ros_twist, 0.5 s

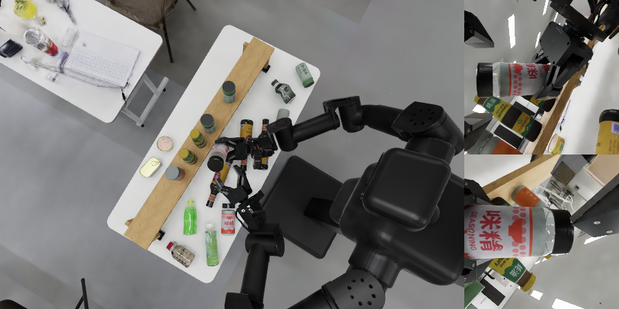R 526 74 195, 82 56 9, 38 -66 65, 62. L 447 137 252, 90 -43 -6, 34 78 -52, 87. Camera 397 176 1124, 7 -12 -99, -86 -51 0

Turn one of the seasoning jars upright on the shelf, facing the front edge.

right_twist: {linear: {x: 0.000, y: 0.000, z: 0.000}, angular: {x: 0.00, y: 0.00, z: 0.00}}
right_gripper: {position: 0.041}
left_twist: {linear: {x: 0.075, y: -0.031, z: -0.007}, angular: {x: -0.05, y: 0.11, z: 0.13}}
left_gripper: {position: 0.087}
